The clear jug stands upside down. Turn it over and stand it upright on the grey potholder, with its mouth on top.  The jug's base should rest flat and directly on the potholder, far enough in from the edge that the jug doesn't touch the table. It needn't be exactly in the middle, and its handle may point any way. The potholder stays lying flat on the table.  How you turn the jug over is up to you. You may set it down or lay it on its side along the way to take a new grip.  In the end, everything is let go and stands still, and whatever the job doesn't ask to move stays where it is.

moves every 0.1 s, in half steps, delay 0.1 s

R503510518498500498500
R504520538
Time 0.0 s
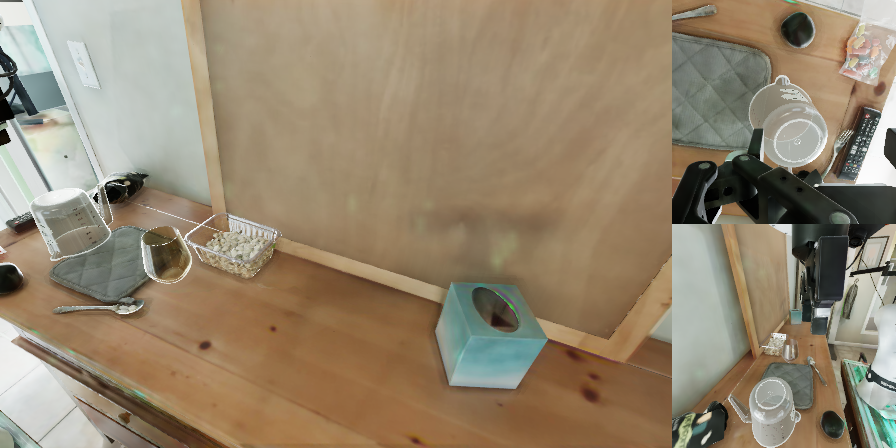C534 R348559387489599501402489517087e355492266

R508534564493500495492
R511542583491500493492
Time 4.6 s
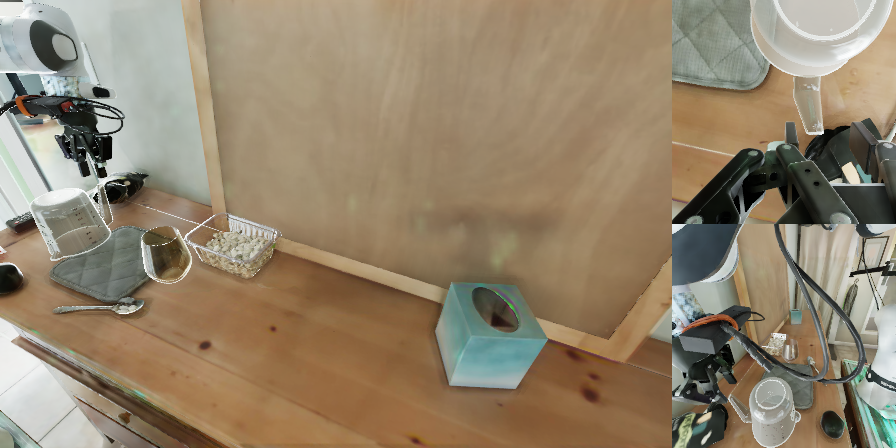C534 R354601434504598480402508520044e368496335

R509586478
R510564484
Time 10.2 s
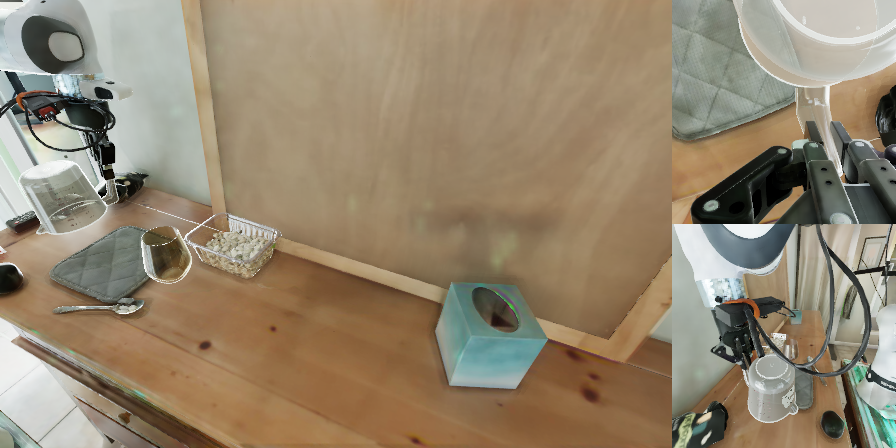C534 R369592425496600492426502567013e367489316

hold
hold
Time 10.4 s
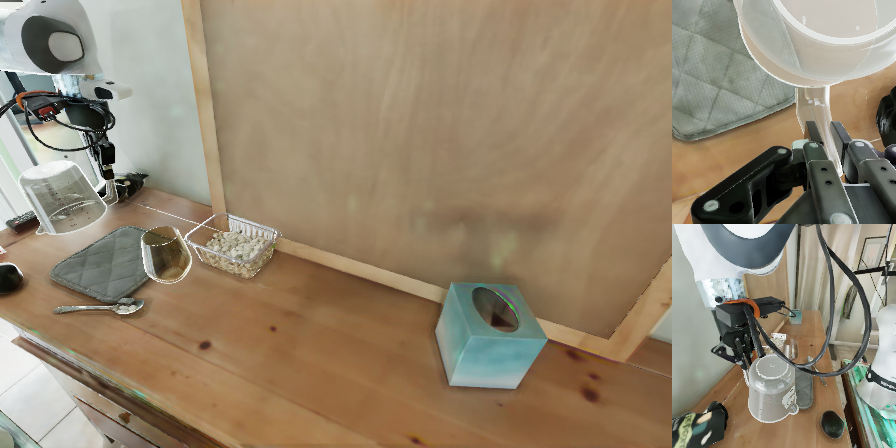C534 R369592425496600492426503567013e367489316

hold
R508496497502508500490
R517492491504516499490
R535484478507530495490
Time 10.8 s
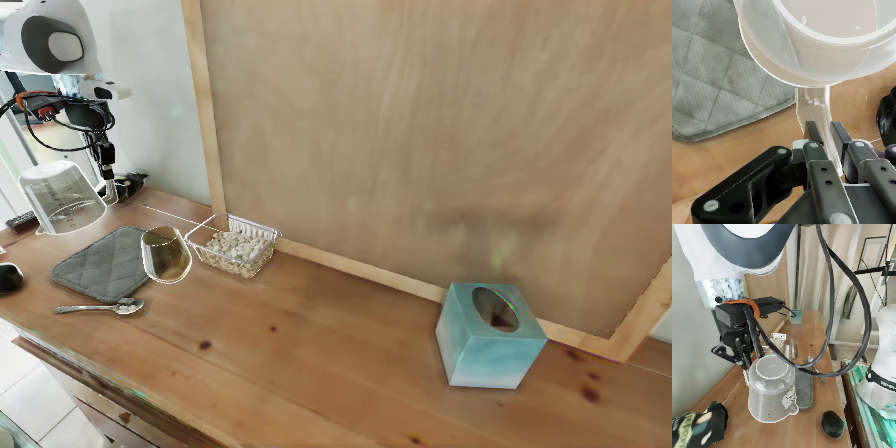C534 R369592425496600492428503569013e367488315

R551478466513540492490
R560470456516546485490
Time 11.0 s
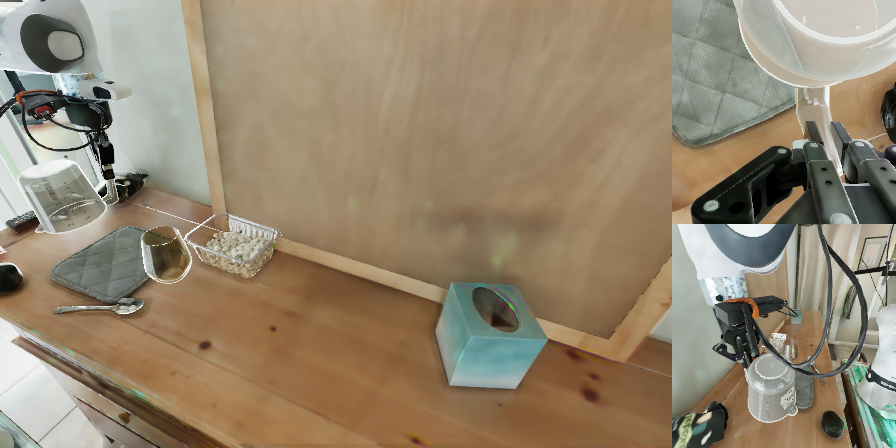C534 R372591423497600493434503575013e366488313

R563468452518550483490
R561464448519548477490
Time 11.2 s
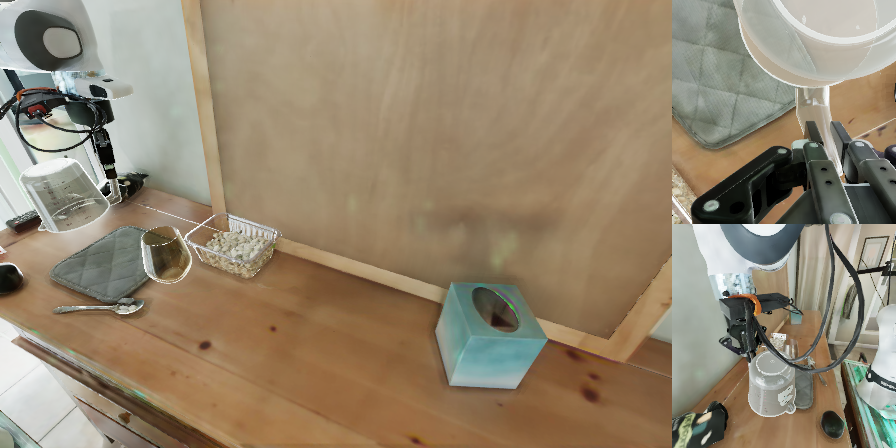C534 R376589420499600496444502583013e365487308

R563464448518548471490
R561462448517546467490
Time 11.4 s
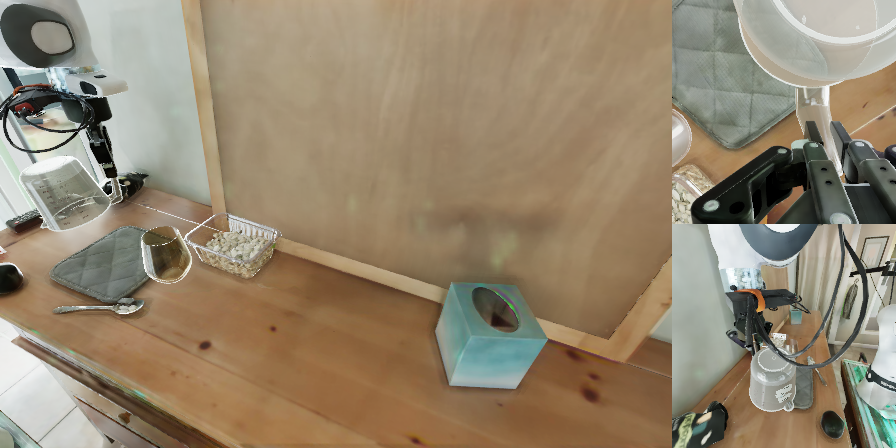C534 R379586417503600499456502590013e363486302

R557460451517544463490
R554460453516540459490
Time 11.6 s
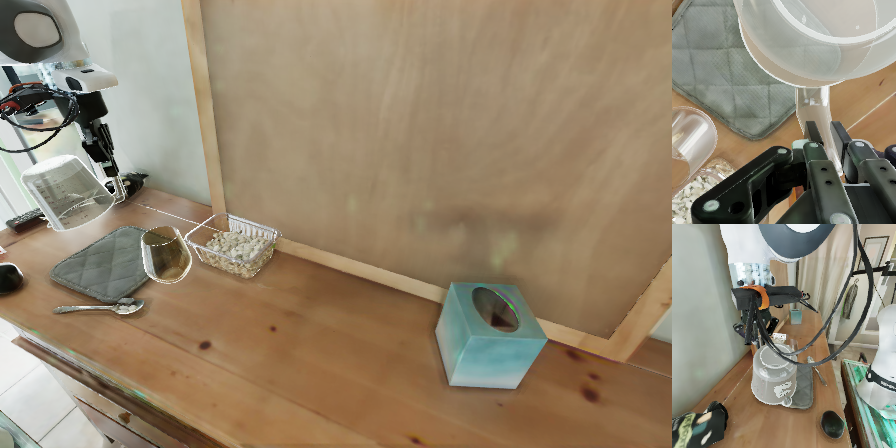C534 R383583413510599501467503594013e361486297

R548458458516540457490
R544458459513536453490
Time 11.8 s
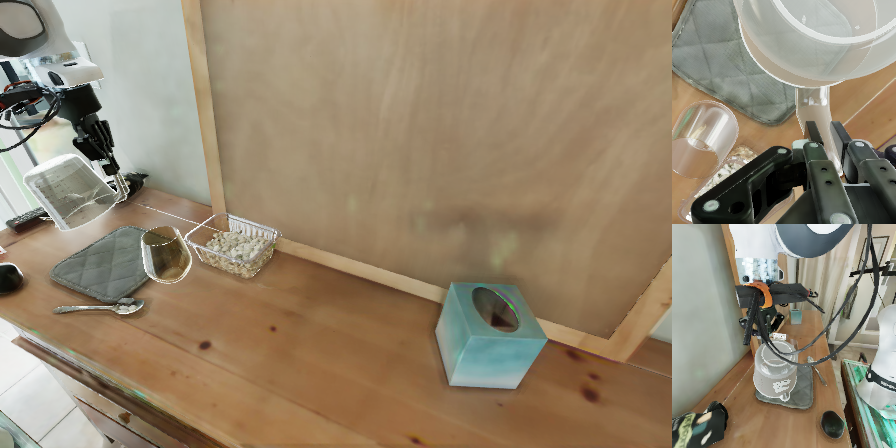C534 R385580410520598502478502597013e358486292

R540458459511536452490
R537460462507532450490
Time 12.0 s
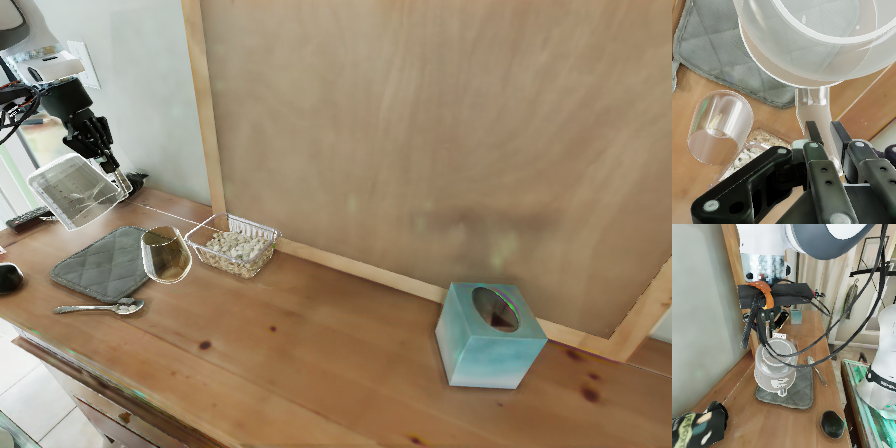C534 R387577407530595502487502599013e356487289

R533462465505532451490
R530466471502528449490
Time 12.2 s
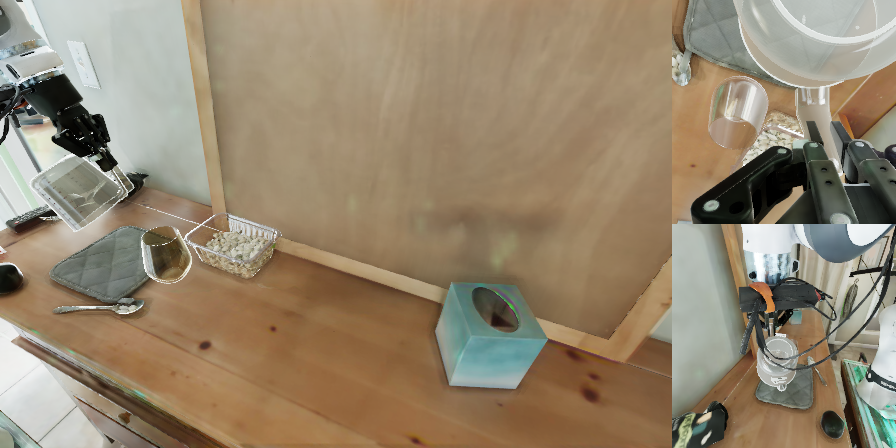C534 R389575404541591500497502600013e353487287

R527470478502526447490
R518476485500522445490
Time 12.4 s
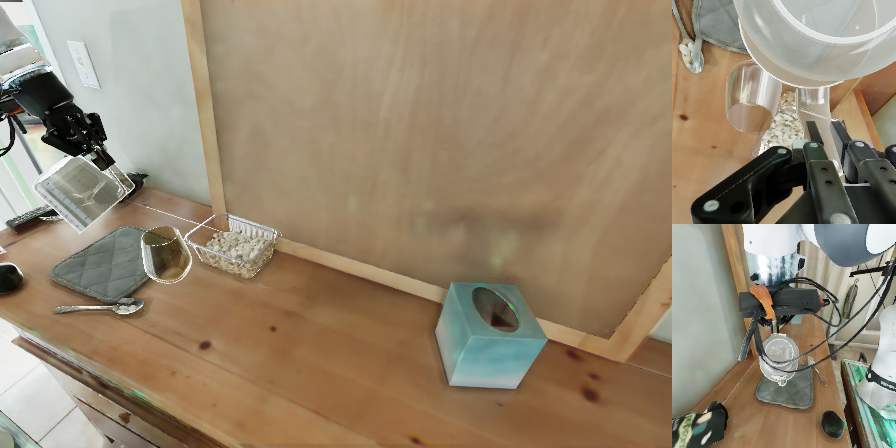C534 R390573401552585496505502600013e351487286

R511480492498520446490
R503488504496518446490
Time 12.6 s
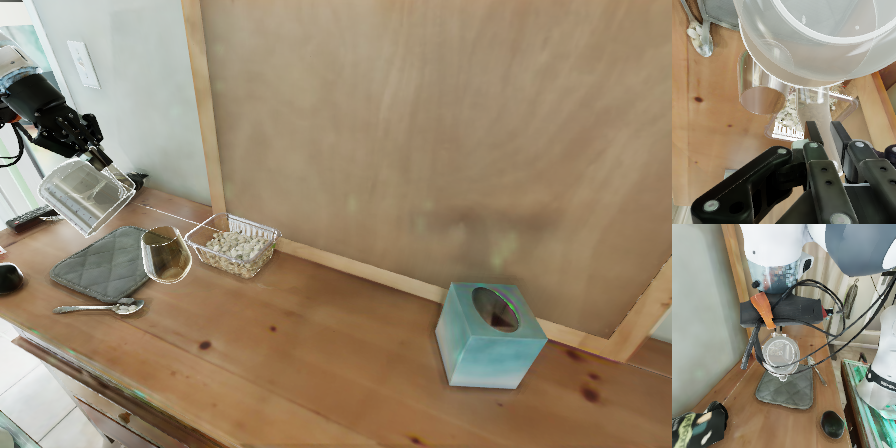C534 R390572397563577492511501599013e349488287

R496496515494516446490
R490504526492514447490
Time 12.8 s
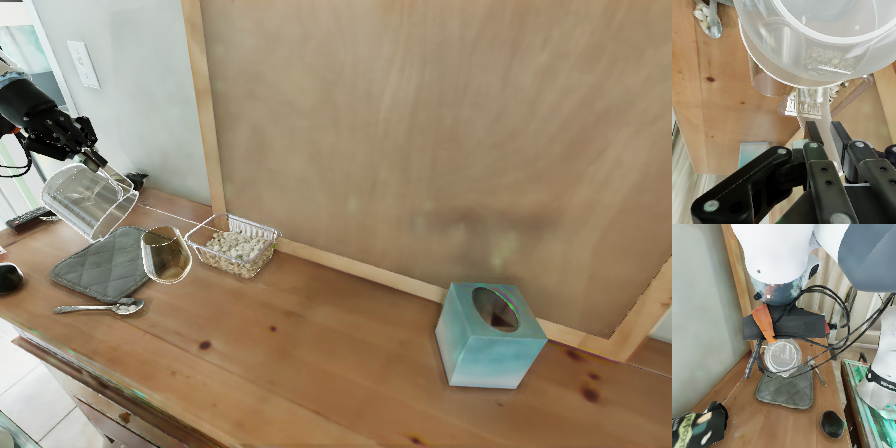C534 R390571395573567487516501599013e349488291

R483512533492512449490
R476522542491510451490
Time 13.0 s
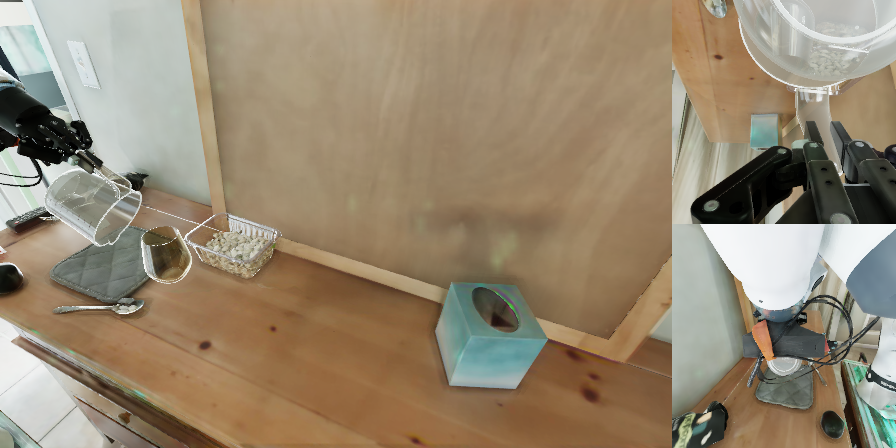C534 R388571394582555482521501598013e351487297

R469530547489510453490
R463540552489508455490
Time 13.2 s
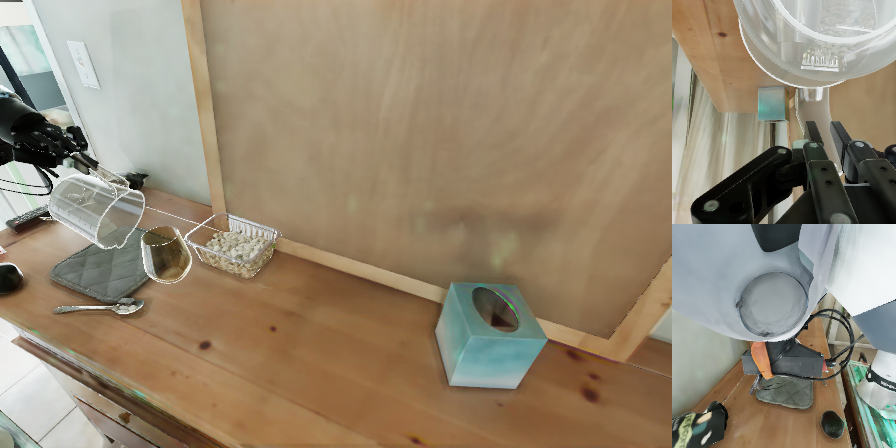C534 R387571394588541478524500597013e355488308

R458550557487506455490
R454564558487506455490
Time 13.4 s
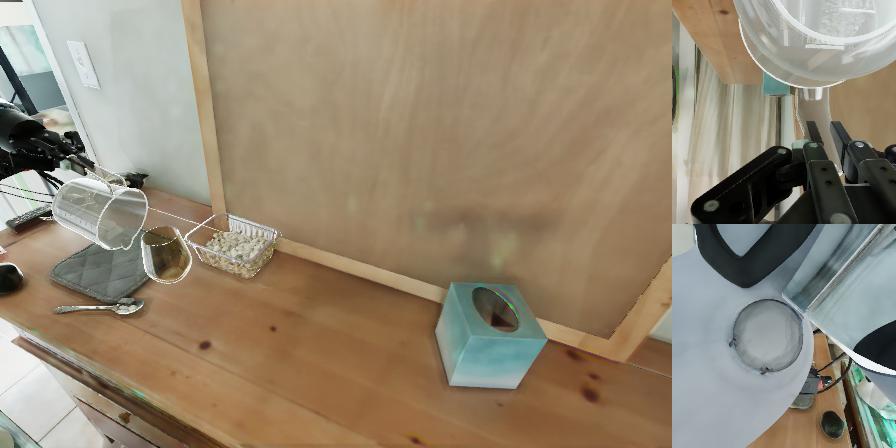C534 R384573395593529476526500597013e360491321

R450574556485504454490
R461580550489504465490
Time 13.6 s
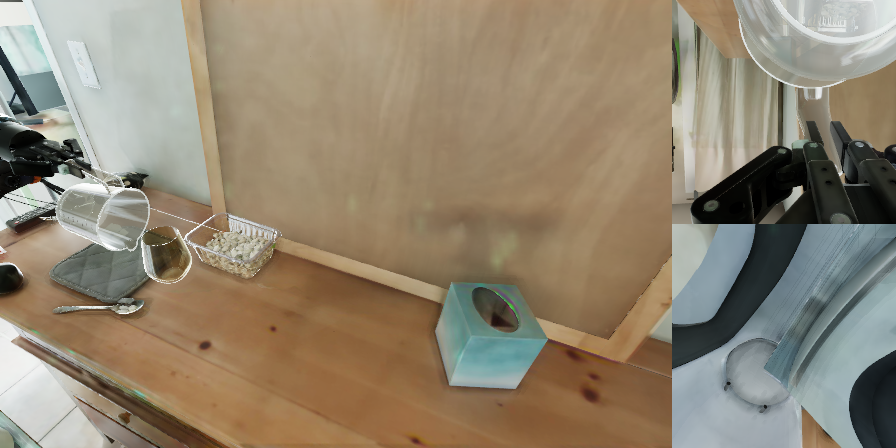C534 R381576396595516474527500596013e363497334

R470582543492502475490
R483560537496502488490e481564578
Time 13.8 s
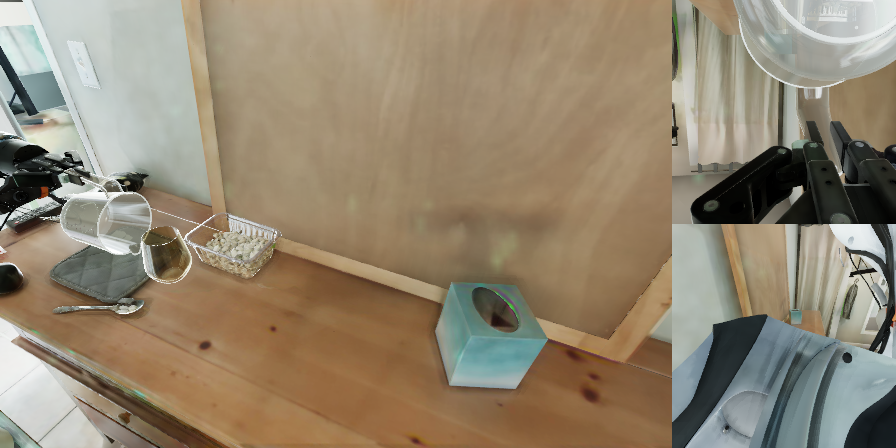C534 R378582398596507473527501596013e363503345

R493538531e480538543
R496520529
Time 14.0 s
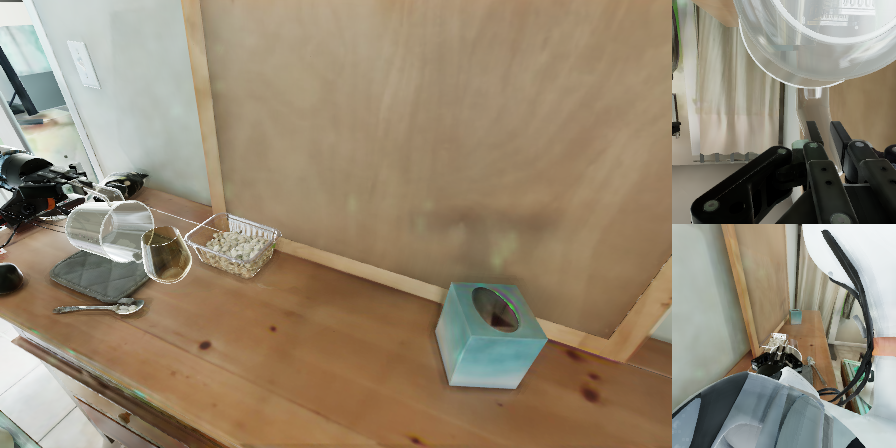C534 R378586398596505472528501596013e363507349

R496510525
R495508523
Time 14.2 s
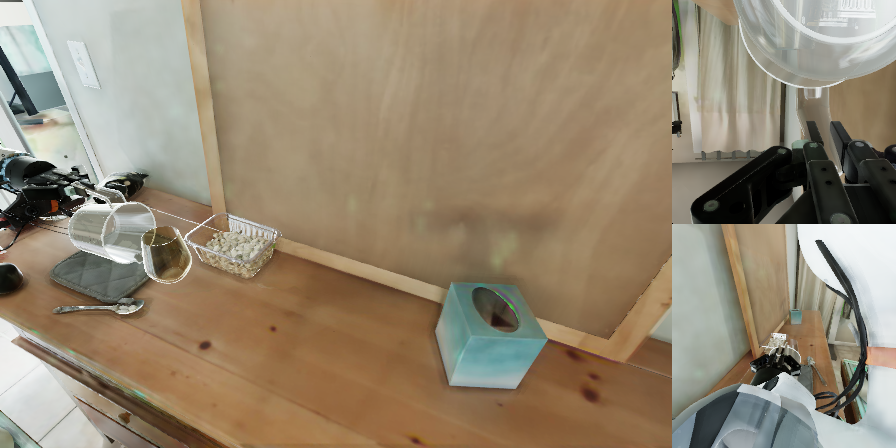C534 R378586399596504472528501596013e362507350

R497510521500500502515
R497510521500500500515
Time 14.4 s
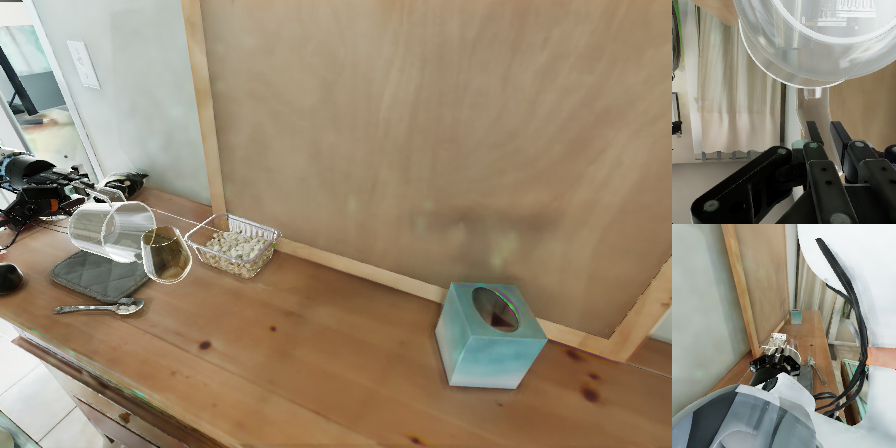C534 R377586399596505472528500596013e362507350

R499510518500500500515
R497512519500498502508
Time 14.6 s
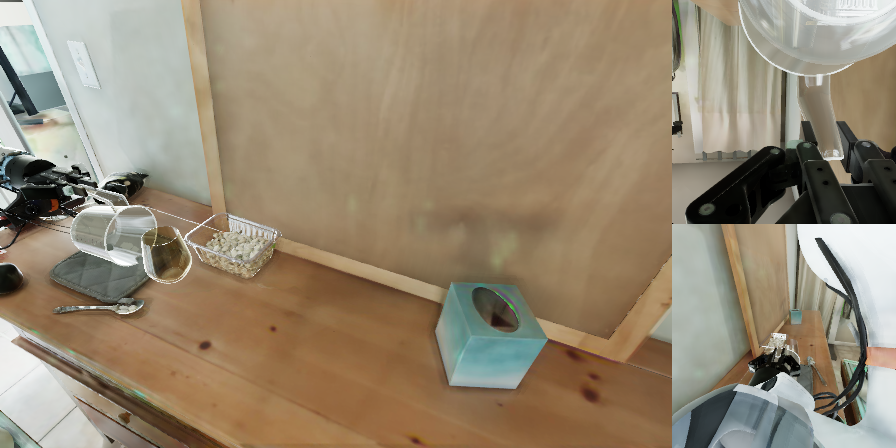C534 R378586399596504471529500596028e362507350

R497514519
R497514519
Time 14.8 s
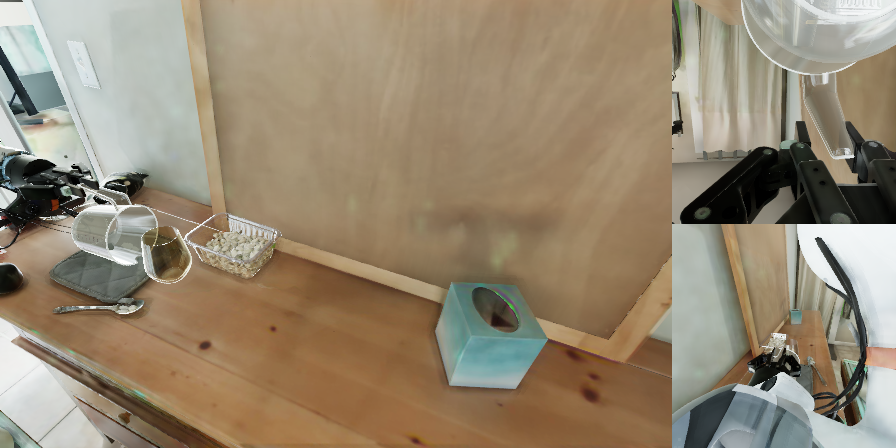C534 R378586399596504472528500596028e361507350

R499514518
R499514518
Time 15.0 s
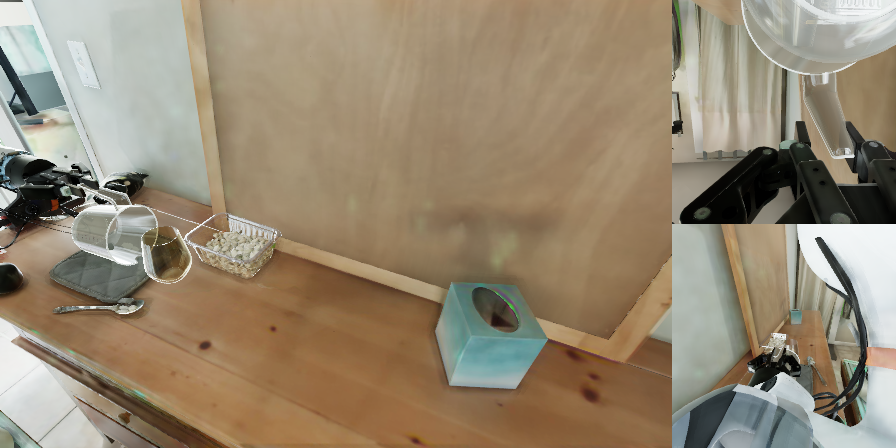C534 R377586400596504472528500596029e361508350

R498514516
R498514516
R498514516
R498516516502498510500
R500520516505498517500
R502522514507498533500
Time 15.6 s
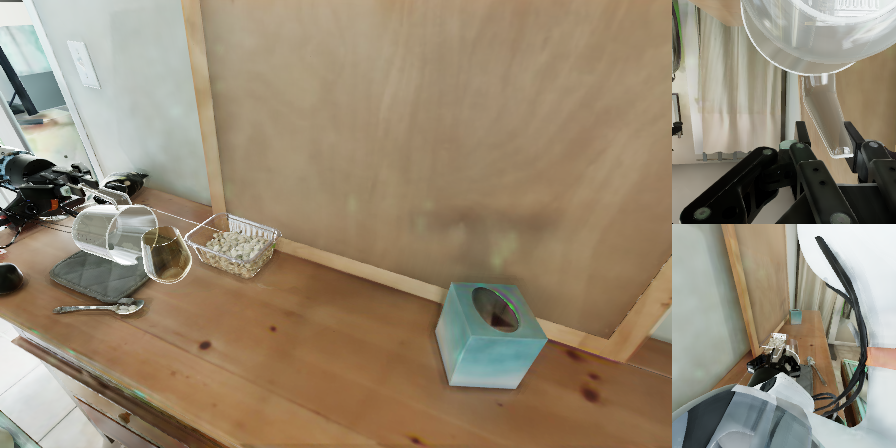C534 R377587400596506472528500596029e362507350

R505518509511500545500e508444430
R508510501512500555500e507426402
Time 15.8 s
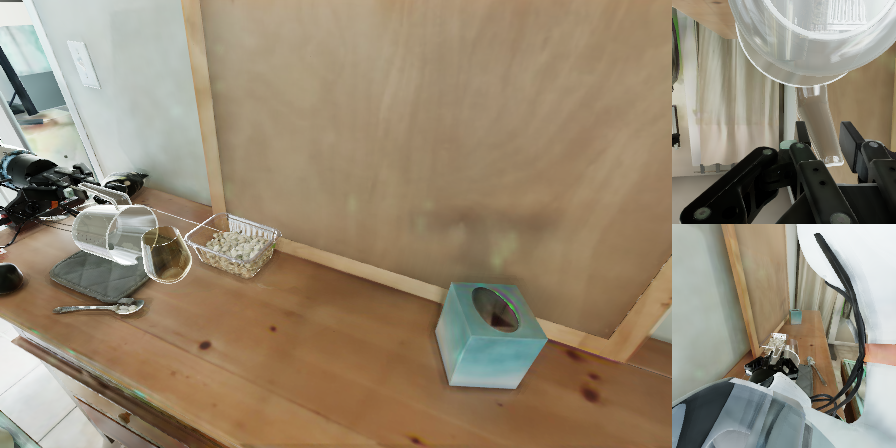C534 R377590402595515472528499596029e362506348

R509500493513500557500
R512496486515498556500
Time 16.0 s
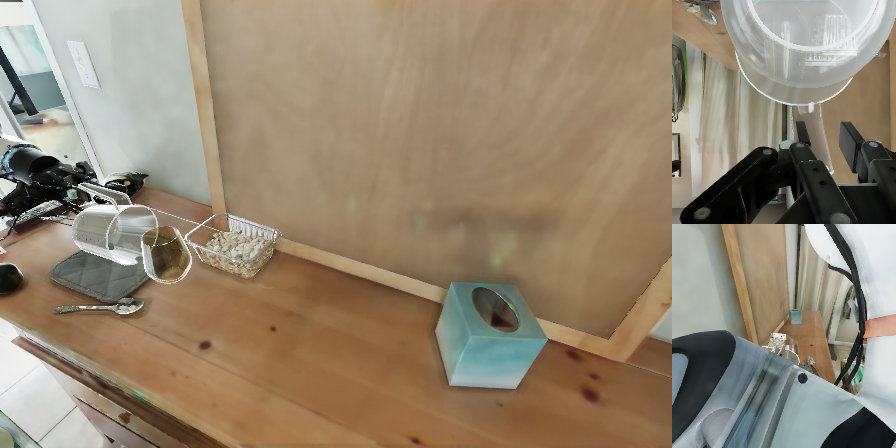C534 R377591404591530472530499595029e363502343

R513498482515496556500
R515500479514494554500
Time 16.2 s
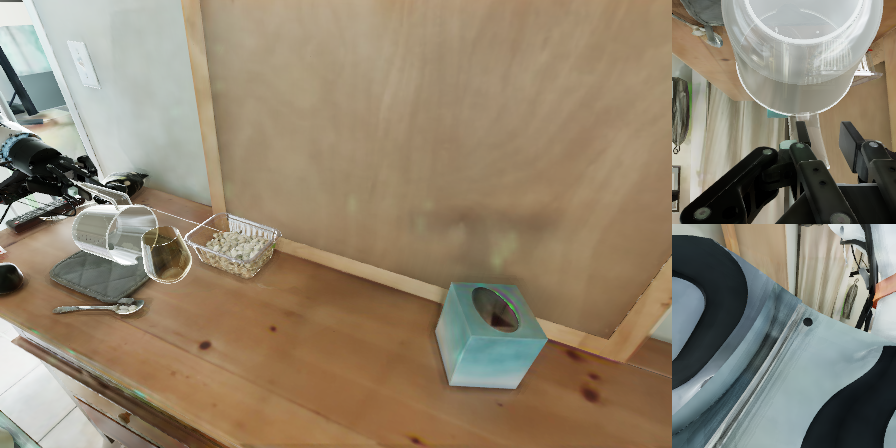C534 R377591404586544473531499595029e364497335

R515502478514494554500
R515502478514494552500
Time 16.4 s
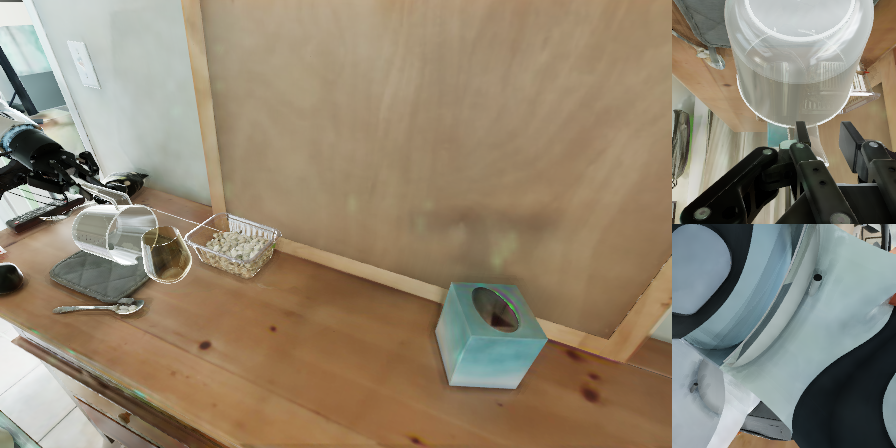C534 R377592404578557475531500595029e363492326

R513502478514494552500
R513502478516494552500
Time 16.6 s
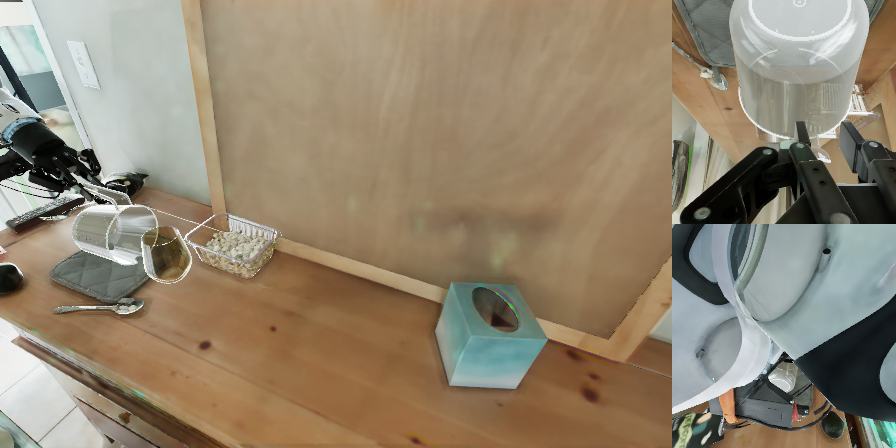C534 R377592404569568477530501595029e362489318

R515504479516494552500
R515502479516494550500
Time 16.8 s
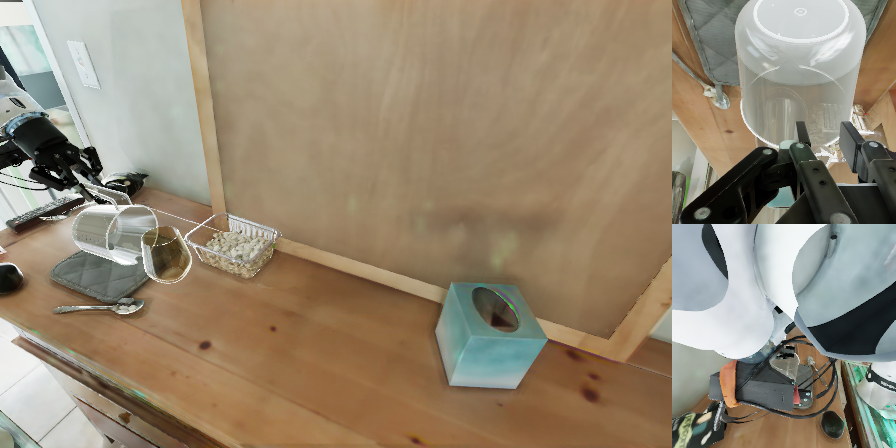C534 R377592403559578480530501595029e359488311

R515504481518494550500
R511504482518496550500
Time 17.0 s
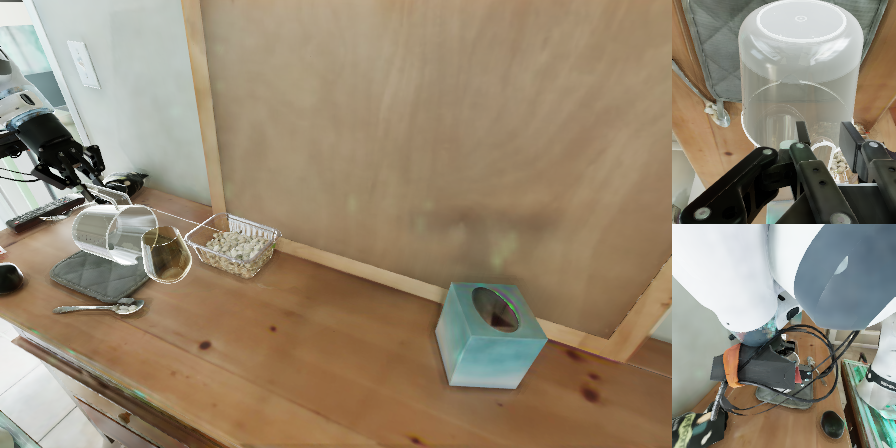C534 R378593403548586483530502595029e357487304

R510504484518496552500
R506504485518496552500
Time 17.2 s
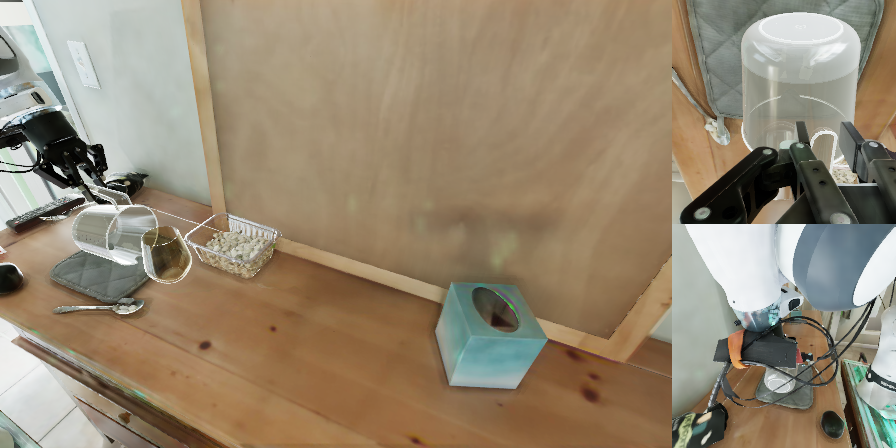C534 R378593403536592487530502595029e356486300

R504504487518496552500
R500504488520496552500
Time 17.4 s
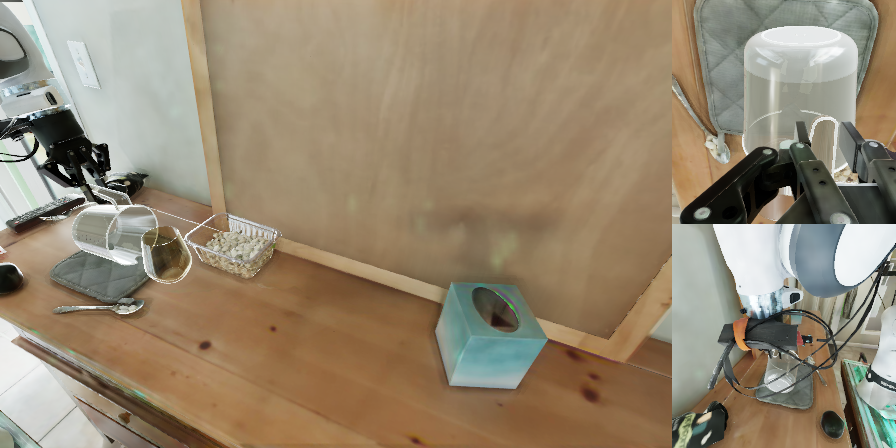C534 R379592403522597491530502595029e356486296

R497506490520496552500
R493506491520496550500
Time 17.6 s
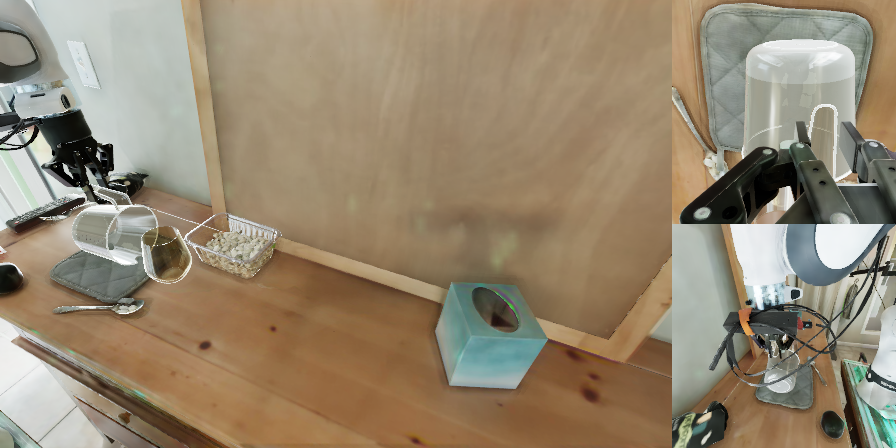C534 R379592403508600495530502595029e357486294

R493504491520496550500
R491504493520496550500
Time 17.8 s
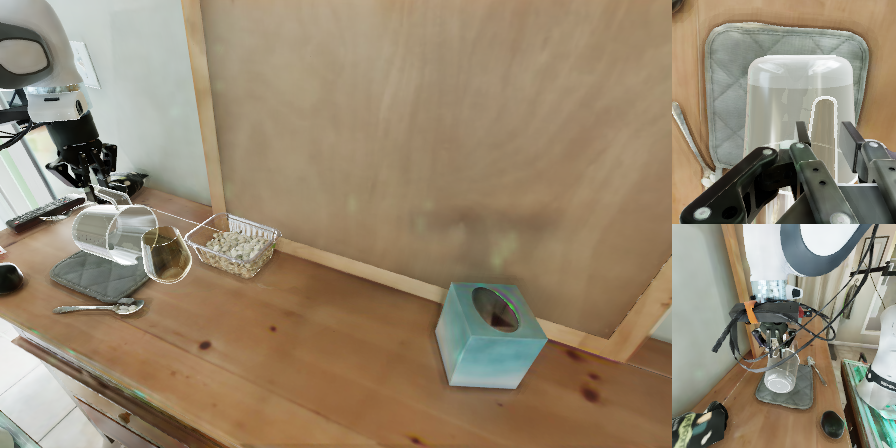C534 R378592402495600499529502596029e358486292

R493502493520498552500
R493502493520498552500
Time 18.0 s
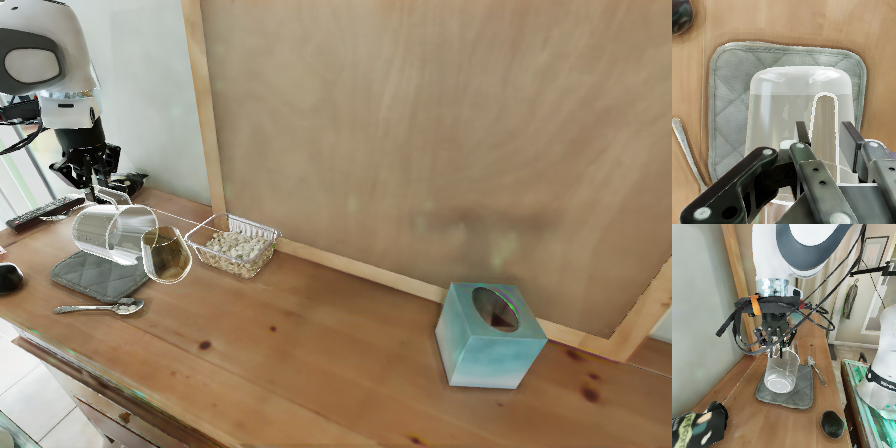C534 R377592403481598503529502596029e359486291

R493502493518498552500
R491502491516498552500
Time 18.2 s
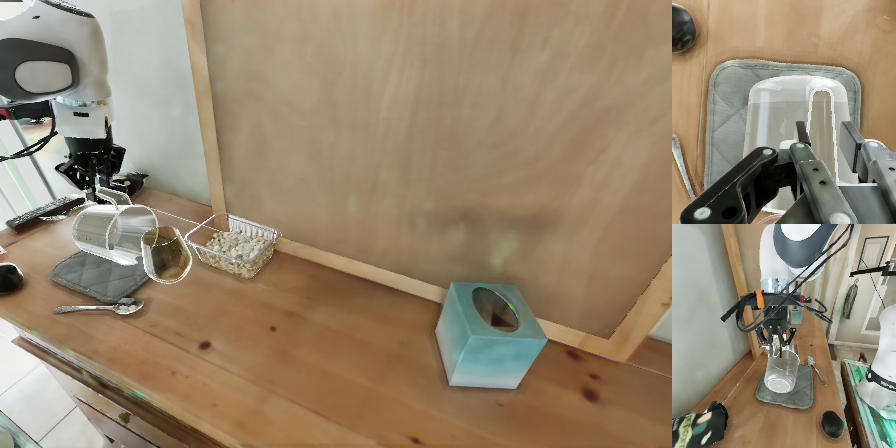C534 R378591403469595509529501596029e361486291

R489502494516498552500
R489504496514498551500
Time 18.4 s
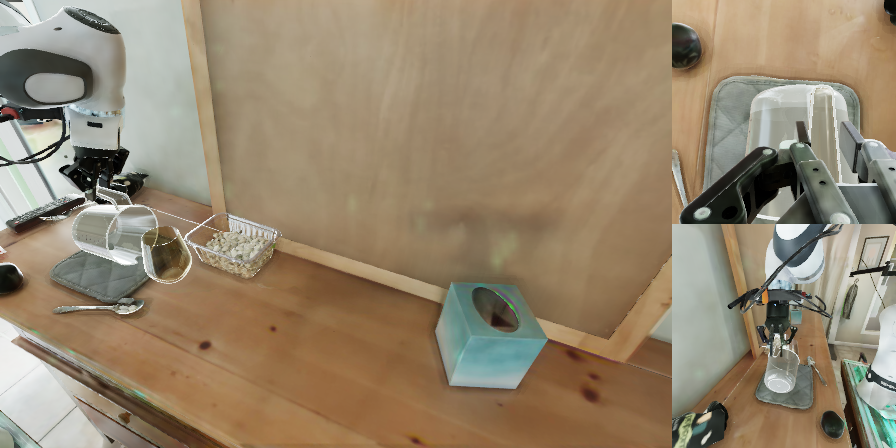C534 R377591402456589513529500596029e363486291

R489506496513498547500
R491508497509498531500
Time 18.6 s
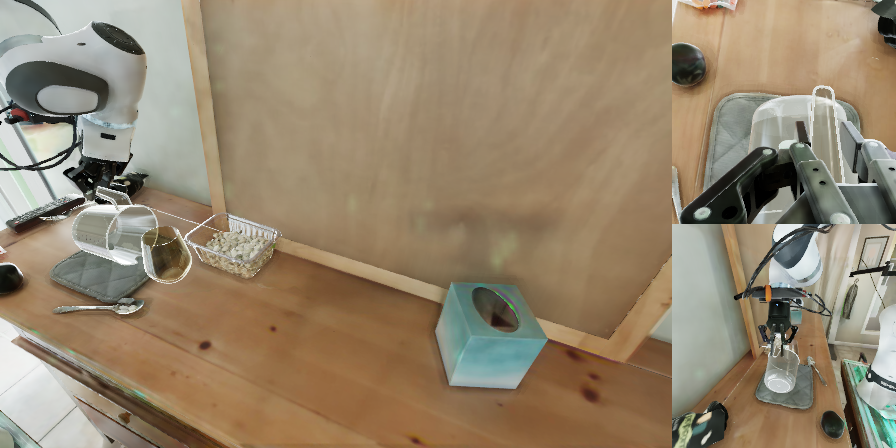C534 R377590402446583516529500596029e365486293

R494508499505498517500
R494504501501498508500
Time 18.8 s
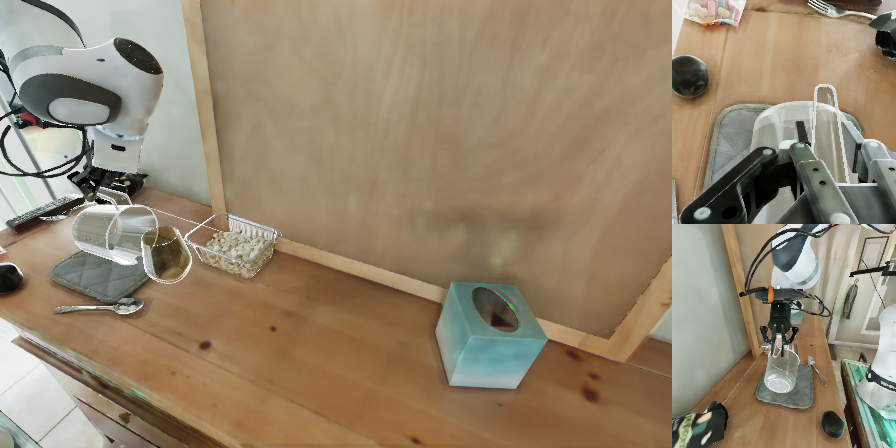C534 R377591402441579517528500596029e366486294

R492502501
R494500501
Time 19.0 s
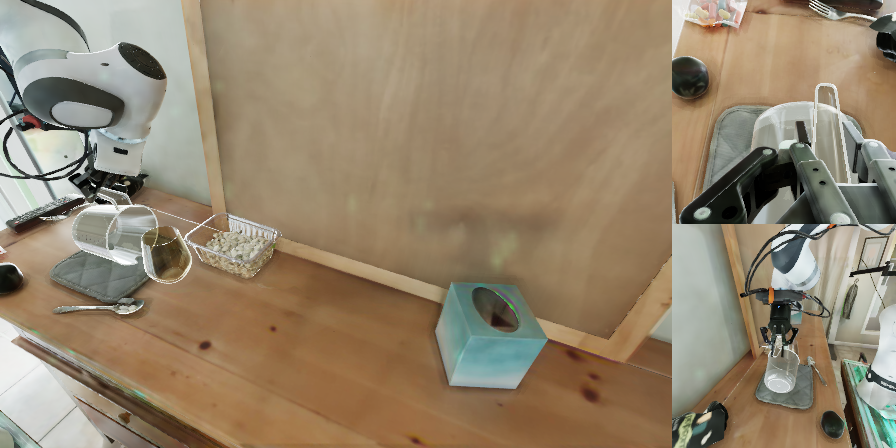C534 R376591402441579517528500596029e366486294

R496500501
hold
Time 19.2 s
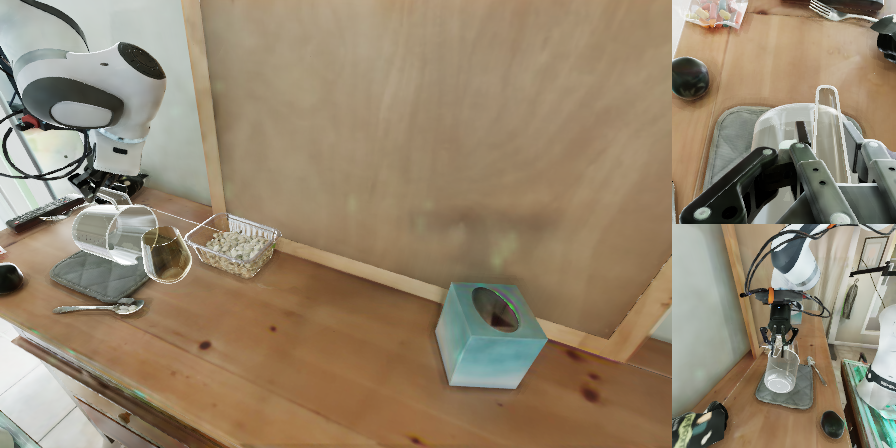C534 R376591402441579517528500596029e366486294

hold
hold
hold
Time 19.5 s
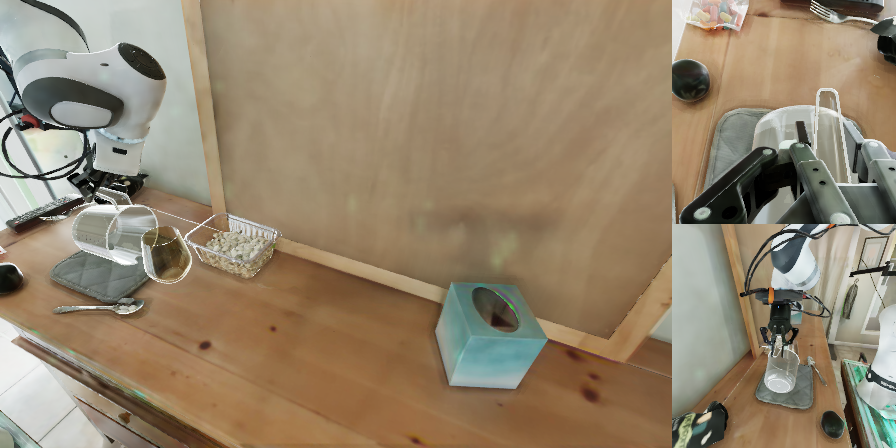C534 R375591402440578517528500596029e366486294

hold
hold
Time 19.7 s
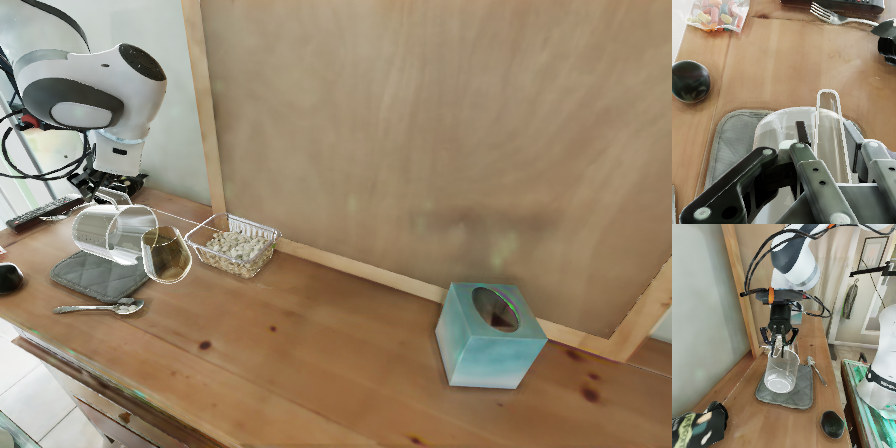C534 R375591402440578517528501596029e366486295

hold
hold
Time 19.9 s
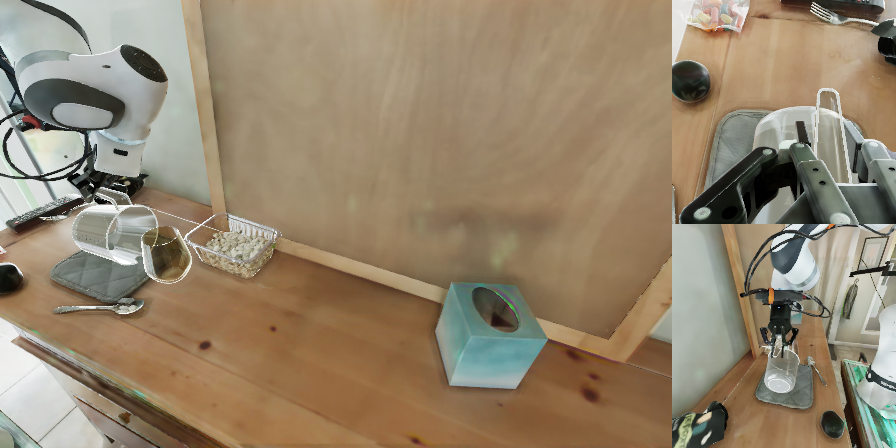C534 R376591402440578517528501596029e367486295

hold
hold
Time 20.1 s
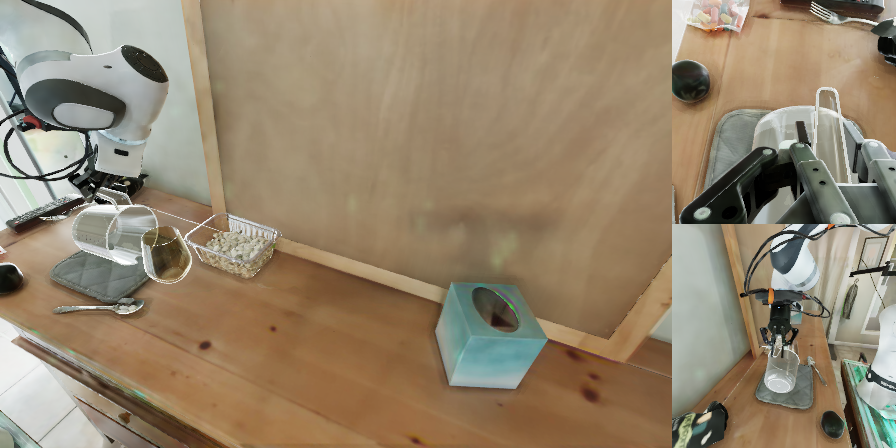C534 R376591402440578517528501596029e367486295

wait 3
R500500500500500500471
R500500500500500500471
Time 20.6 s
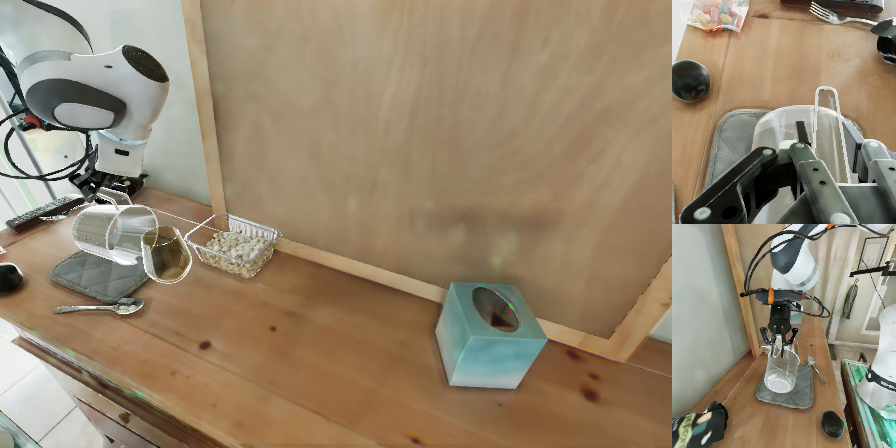C534 R376591402440578517528501596027e367486295

R500500500500500500473
R498500500500500500482
